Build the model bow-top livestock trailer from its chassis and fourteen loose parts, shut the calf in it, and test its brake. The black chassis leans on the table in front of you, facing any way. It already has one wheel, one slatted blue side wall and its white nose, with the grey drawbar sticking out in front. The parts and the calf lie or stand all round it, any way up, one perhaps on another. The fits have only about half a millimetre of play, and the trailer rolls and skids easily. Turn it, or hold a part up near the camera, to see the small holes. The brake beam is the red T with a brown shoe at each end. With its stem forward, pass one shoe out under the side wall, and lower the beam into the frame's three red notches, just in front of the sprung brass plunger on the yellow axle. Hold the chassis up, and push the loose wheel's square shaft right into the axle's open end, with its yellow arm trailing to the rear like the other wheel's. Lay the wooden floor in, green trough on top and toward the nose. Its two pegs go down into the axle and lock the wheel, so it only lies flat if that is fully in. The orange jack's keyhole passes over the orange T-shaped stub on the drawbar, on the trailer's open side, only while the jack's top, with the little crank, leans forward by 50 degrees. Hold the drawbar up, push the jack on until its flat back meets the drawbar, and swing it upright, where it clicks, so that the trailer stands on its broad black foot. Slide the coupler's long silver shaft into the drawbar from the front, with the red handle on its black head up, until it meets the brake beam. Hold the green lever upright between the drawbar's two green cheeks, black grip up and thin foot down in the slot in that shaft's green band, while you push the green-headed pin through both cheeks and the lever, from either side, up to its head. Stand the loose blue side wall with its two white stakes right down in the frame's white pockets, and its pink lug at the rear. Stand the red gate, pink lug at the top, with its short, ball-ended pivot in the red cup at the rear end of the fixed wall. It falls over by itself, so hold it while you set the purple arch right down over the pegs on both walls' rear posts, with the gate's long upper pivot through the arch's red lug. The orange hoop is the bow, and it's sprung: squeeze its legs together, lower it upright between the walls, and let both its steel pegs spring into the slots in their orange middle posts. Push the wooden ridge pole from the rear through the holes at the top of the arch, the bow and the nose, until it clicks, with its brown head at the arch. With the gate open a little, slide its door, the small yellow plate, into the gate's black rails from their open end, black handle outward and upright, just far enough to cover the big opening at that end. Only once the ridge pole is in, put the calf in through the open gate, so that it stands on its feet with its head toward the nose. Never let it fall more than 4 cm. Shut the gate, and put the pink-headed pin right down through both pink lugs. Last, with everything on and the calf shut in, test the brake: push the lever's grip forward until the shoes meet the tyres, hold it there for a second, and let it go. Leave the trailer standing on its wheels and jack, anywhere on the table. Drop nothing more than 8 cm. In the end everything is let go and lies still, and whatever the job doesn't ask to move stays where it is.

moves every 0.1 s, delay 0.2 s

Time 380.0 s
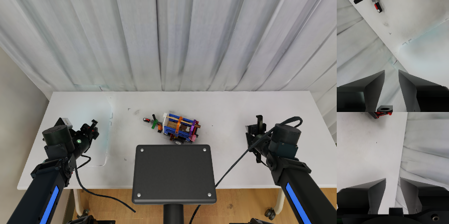C559 R573665327491565575489424564026 L434664329509564576436563455022

hold
hold
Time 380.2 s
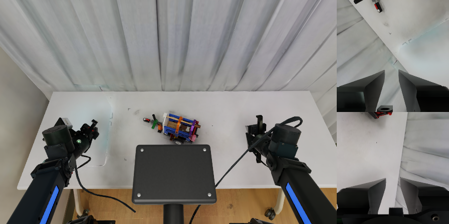C559 R573665327491565575489424564026 L434664329509564576436563455022

done
